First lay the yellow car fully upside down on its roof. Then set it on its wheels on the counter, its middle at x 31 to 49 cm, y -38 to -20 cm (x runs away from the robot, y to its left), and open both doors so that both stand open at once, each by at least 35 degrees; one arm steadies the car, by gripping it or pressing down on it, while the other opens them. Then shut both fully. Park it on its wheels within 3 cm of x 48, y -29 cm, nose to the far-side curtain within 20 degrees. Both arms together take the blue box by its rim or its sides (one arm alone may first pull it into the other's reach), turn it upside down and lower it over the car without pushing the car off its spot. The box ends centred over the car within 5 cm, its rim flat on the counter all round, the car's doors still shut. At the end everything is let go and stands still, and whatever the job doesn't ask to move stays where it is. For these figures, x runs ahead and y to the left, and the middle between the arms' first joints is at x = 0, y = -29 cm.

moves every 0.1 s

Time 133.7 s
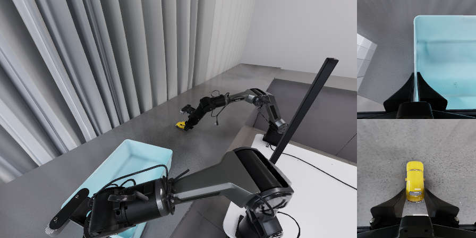C533 R513630420462588530558498581047 L444613287455588516531498595004

R503507498499501499520
R504507499500501499511
R505507499
R505507499
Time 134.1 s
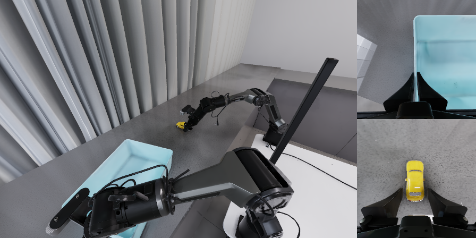C533 R513630420462587530558498581061 L444613287455588516531498595004

R503504498
R502502498499500499509
R501501499500500499509
R501501499
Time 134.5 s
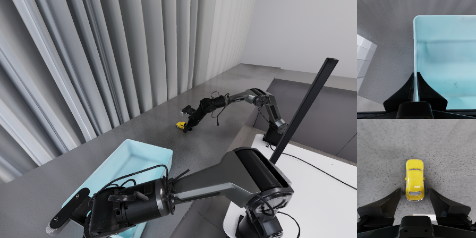C533 R514631420462588530559498581070 L444613287455588516531498595004

R501501499
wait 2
R506488497 L504500505
R510474493 L508500511
R513462491 L512500518
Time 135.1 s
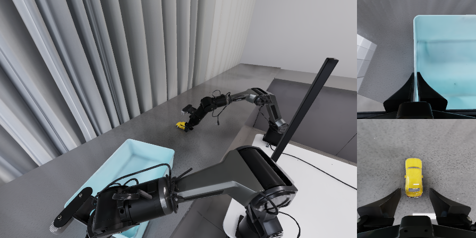C533 R516627419464588531559496580070 L447612288456588516532498595004

R513455489 L513500523500501500500
R513466492490506504495 L514499528
R512479496481513507495 L515499530
R511490500474519509492 L518499534501500501500
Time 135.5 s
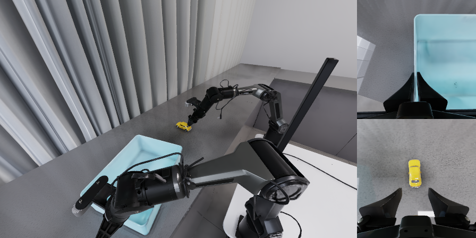C533 R520616416461589524565508576064 L453613296457589517534499594004

R510495503471522510492 L519499536
R508495503471522511492 L520499539501500502500
R506494501470522511492 L520499540
R505494500470522512492 L519498539501499502500
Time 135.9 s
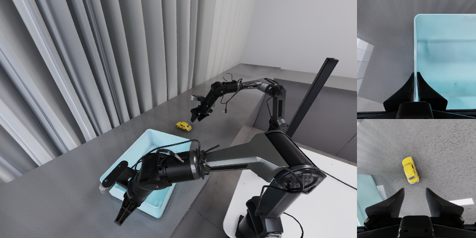C533 R525613417456590508579534551052 L462613308458589518537499593004

R505494500470522512492 L518498538
R504493500469522513492 L516498535501499502500
R503492500469522513492 L514498533502499502500
R502492500469522513492 L511498529502499502500
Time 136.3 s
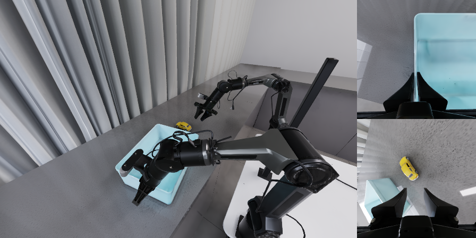C533 R529611418447584494582554518040 L470613318459589518539499592004

R501492500469523513492 L509498527502498503500
R501492501468524514492 L507497524501498503500
R500491502468524514492 L505497522501498503500
R497493503477518510492 L500497515501497503500
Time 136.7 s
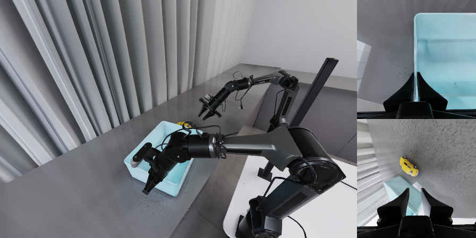C533 R532608417435574484576563482027 L475613325459590518540499592004

R493496504487511506492 L496497509502497503500
R491499504494506504492 L493497505502497503500
R492502504495504503492 L491497504502498503500
R492502504496504502492 L491497504502498503500
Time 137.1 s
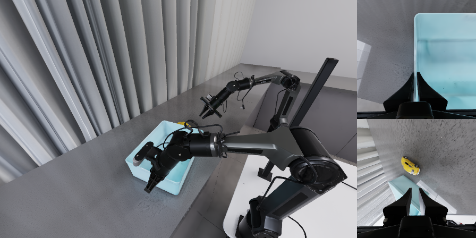C533 R532607417432571483573564476017 L476613326459590518539499592004

R492502504496504502493 L491497504502498503500
R493503503497503501495 L492497504502498503500
R495504502497502501495 L492497504502498503500
R497504501499501500495 L493497503501498502500
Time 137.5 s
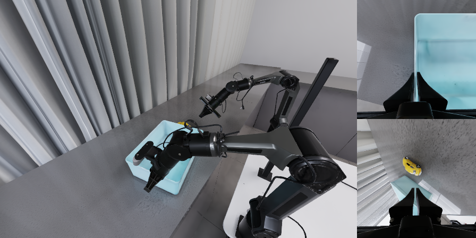C533 R531607418430569483571565471002 L476613326458589518540500592005

R499502500 L494497502
L495498500
L496498500
L497498499
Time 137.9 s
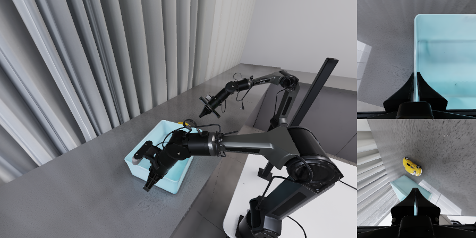C533 R530607418430569483570565471000 L475613327458589518539499592005

L498498499
L499498499
L499498499
hold
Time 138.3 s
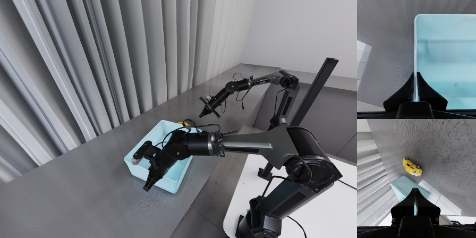C533 R530607419430569483571565471000 L474613327458589518538499592004

hold
hold
hold
L501499500500500501532
L501499500500500501532
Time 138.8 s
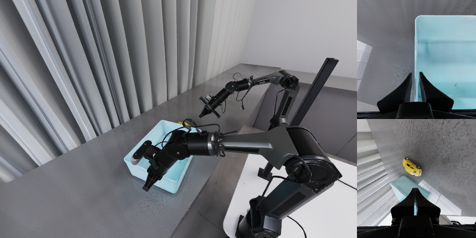C533 R530607419430569483571565471000 L474612327457588518538500592024

L501500500500500500520
L503501499
L503501499
L503501500
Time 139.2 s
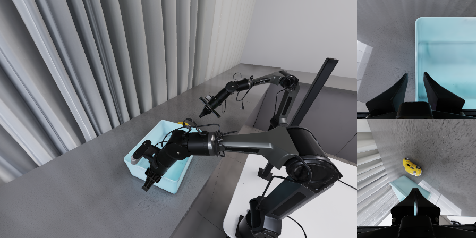C533 R530607419430569483571565471000 L473612327456588518538500593035

L503501500
L505489498
L508477497
L509467497
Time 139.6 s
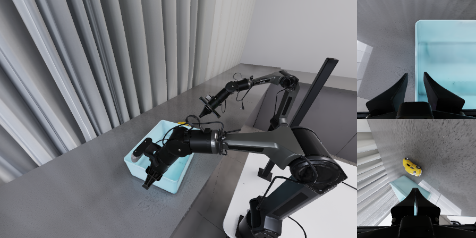C533 R530607419430569483571565471000 L475607327456588518538500592035

L509464497
L510478494507493495495
L512492491515486491495
L513500490523479487490
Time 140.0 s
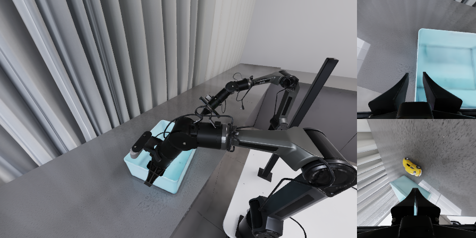C533 R530607419430569483571565471000 L477599324457588522530491595029

L514502492529475485490
L516504494534471482490
L517504496538468480490
R496505493499500499500 L516504497541466480490
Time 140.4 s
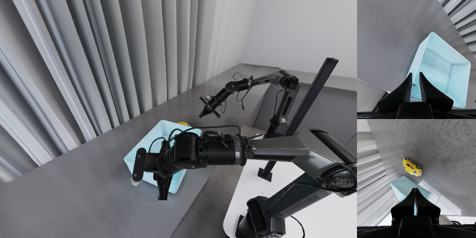C533 R530607418430569483571564471000 L481599319460583538493456589013

R492509487 L514503497543465480492
R489512482498500498500 L510503497542467482494
R486510482 L507503498541469483495
R484508484499501501500 L504503498538472485500
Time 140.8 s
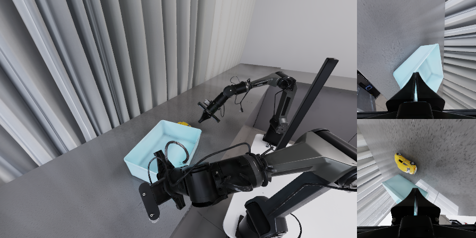C533 R529613412434572481574560470000 L484600315455572553454430555000

R483506484499501501500 L502503498535474487500
R482505484 L497520495525486487500
R482504484499501501500 L493537493518497486500
R483504484 L495551500512504487500
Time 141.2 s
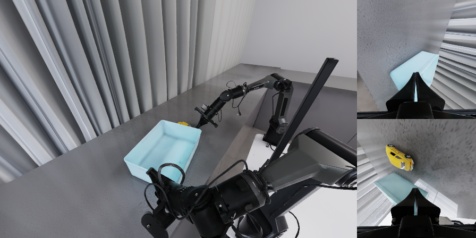C533 R525618405436574479576557469000 L482607309452566558438428531000

R483504484499500502500 L501557510510506489500
R485510487499500502500 L505549519509504491500
R487516490499500502500 L506540522508502493500
R488513491498500503500 L507527525508502495500
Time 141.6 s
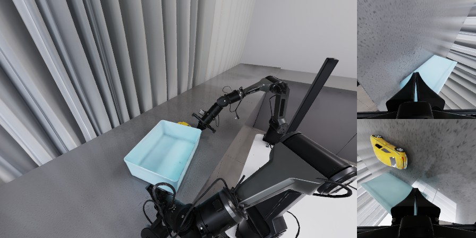C533 R522625400437575478577555469000 L482623310458569559433433532000

R489509491498500503500 L509518526508502496500
R493502494499500503500 L508509522509503497500
R495497498500500503500 L508505519509503497500
R496493500500500503500 L507502516509503496500
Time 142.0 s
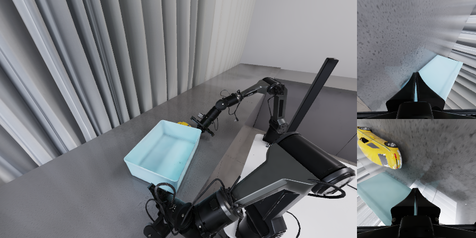C533 R520628398437574476577555468000 L482626312457569558434432532000

R497492501501500503500 L507501516509503496500
R497492501501501503500 L508501516509502496500
R497492501500501503500 L508501516509502496500
R498493501 L507500515508503496500
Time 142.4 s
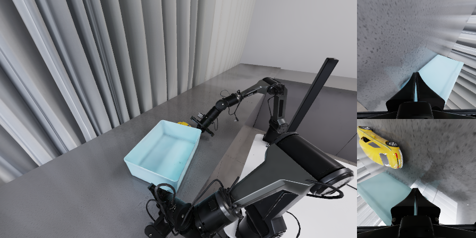C533 R520628398436573477576556468000 L482627314458568561433432530000

R499494501 L506499511506503497500
R499495501 L504498507504502498500
R499496501 L502498504
R500497501 L501499502
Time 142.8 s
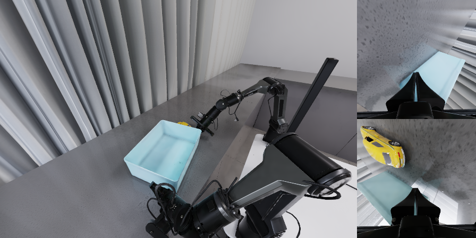C533 R519627398435573477576557468000 L484626316461566564432432528000

hold
hold
hold
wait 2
R499499497 L502501503
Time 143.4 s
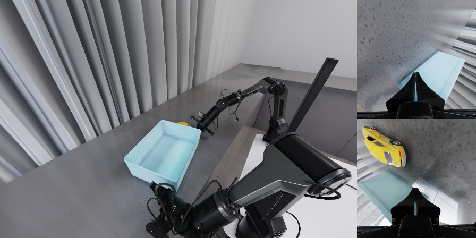C533 R519626398435572477575557468000 L484626316461566564432432528000

R497497493499499500500 L503502507
R493497484498498501500 L507502515
R489498475498497501500 L508501521
R486500469499494502500 L509499524
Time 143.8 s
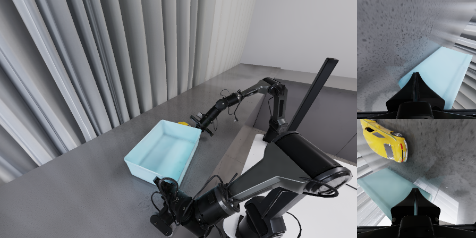C533 R518625396434571476575558468000 L486627321463566566432433529000

R486502466499493502500 L509498525498498502500
R488490472501493503500 L507487523500501502500
R492478473500493503500 L509476523502505502500
R496462472500493503500 L509462524504508502500
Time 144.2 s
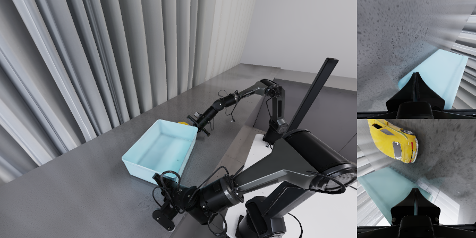C533 R513624397433570477574561470000 L484624322454567558431432525000

R497449471500494504500 L507451525504509503500
R499435471500494506500 L507440526503508505500
R500425472501494508500 L509434525501507505500
R504418470501493510500 L514431523500505507500
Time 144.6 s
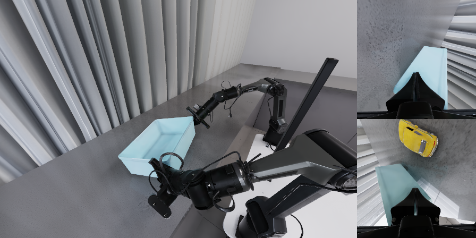C533 R512613398432570479573563473000 L481609324450564558435427524000

R508415468501493512500 L519431521499504507500
R515420464502491514500 L526437517498503508500
R520423460502490515500 L530442514498503508500
R524434455502489516500 L533454510498502508500
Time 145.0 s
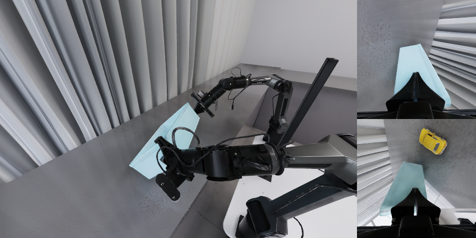C533 R515594400428566481569569479000 L486589325443561555441423523000

R526443451502488517500 L534462508499502509500
R526456448502487516500 L532472507499502509500
R523463448501487516500 L530478507500502508500
R519468449500487516500 L527486508501502507500
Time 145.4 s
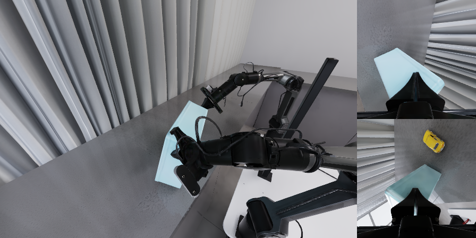C533 R526585397424562481564576490000 L496580322435557549447419524000

R516469450500487516500 L524491509501503506500
R515470461497491514500 L522494521502505504500
R517470471495495513500 L521495533502507503500
R522470482494499512500 L523494545504510501500
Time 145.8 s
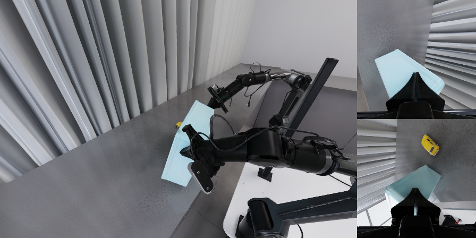C533 R534585400422561483562578494000 L503579325434557549448418526000

R525469489493500512500 L526494552506513501500
R530470496492503512500 L531494562509518500500
R533472503492505512500 L533492570512521500500
R535476507491508511500 L534490575514523500500
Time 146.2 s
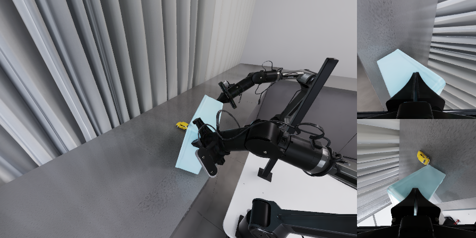C533 R549582412418557492557581486000 L514583339446560559448421533000

R534481509490509510500 L534487577516523501500
R529487507489509508500 L530486574517521501500
R523492506489509507500 L527484572517518501500
R515497502491506505500 L523479565518514502500
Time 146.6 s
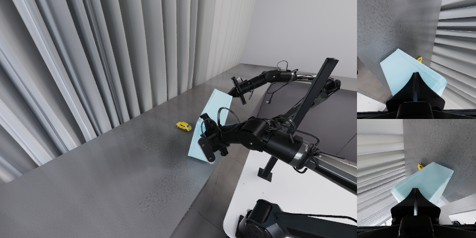C533 R563578423414551504549583474000 L523587353462562569450424541000

R510502499494503503500 L520475561519512503500
R498513489496499503500 L512480548519508506500
R489524482497496503500 L508487537519505509500
R483531478496494502500 L506493530516504509500
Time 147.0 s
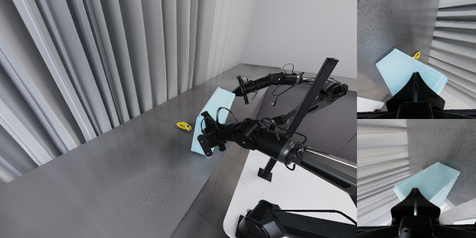C533 R570579428411544513539587471000 L525590362466557575451421538000

R482535475495493499500 L508499526512504507500
R500500500500500500500 L500500500500500500500
R500500500500500500500 L500500500500500500500
R496495495 L502495500
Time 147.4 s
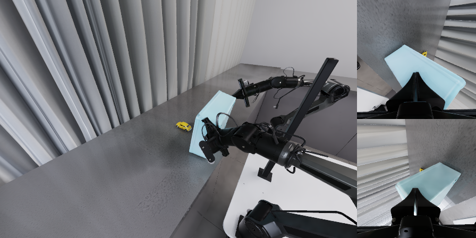C533 R572581427410543512538588470000 L529596360473564572446428544000

R490497499 L492485504503498504500
R488500499 L486480507506497507500
R488500500 L485479508507498509500
R488499500 L484479509507498510500
